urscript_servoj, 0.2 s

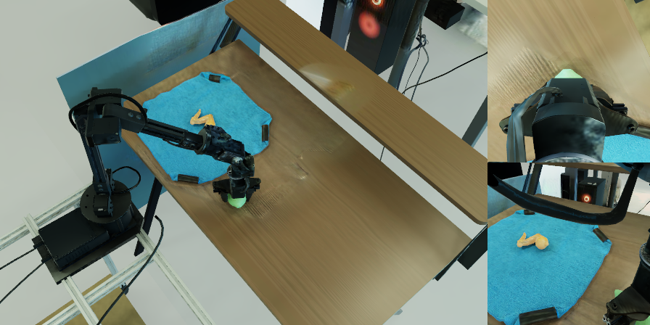R joints -32 3 28 1 58 88, 233 -148 23, -1 0 -100, -86 52 1, 41. Camera -90 -608 980, 33 45 -83, 80 -60 0
servoj([-0.5646, 0.0512, 0.4897, 0.0103, 1.0169, 1.5373])
rq_move(68)

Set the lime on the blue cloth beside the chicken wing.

servoj([-0.5067, -0.0602, 0.4210, 0.0071, 1.1830, 1.5716])
rq_move(126)
